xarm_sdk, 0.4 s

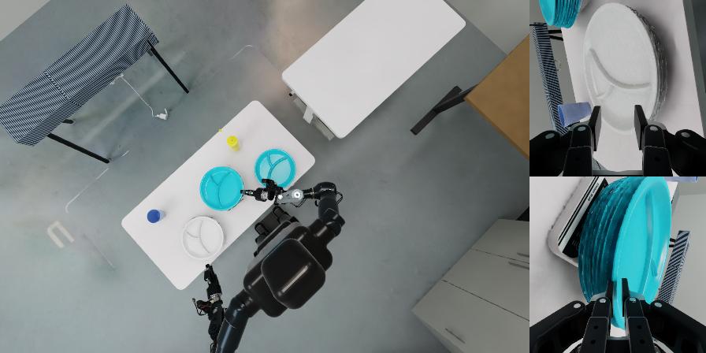R 370 -52 123, 64 51 -57, 44 36 82, 11. L 182 371 141, 78 -24 -58, -55 17 -82, 35. Camera 261 -131 1461, 7 -6 -100, -68 -74 0
right.set_servo_cartesian([370.5, -52.3, 122.6, 125.0, 0.2, 128.9])
right.set_gripper_position(109)
left.set_servo_cartesian([182.1, 370.9, 140.8, -125.3, 0.1, -107.4])
left.set_gripper_position(336)

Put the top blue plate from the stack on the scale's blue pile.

right.set_servo_cartesian([361.3, -59.9, 130.4, 125.3, 0.2, 128.8])
right.set_gripper_position(159)
left.set_servo_cartesian([181.9, 370.7, 140.6, -125.3, 0.0, -107.4])
left.set_gripper_position(345)
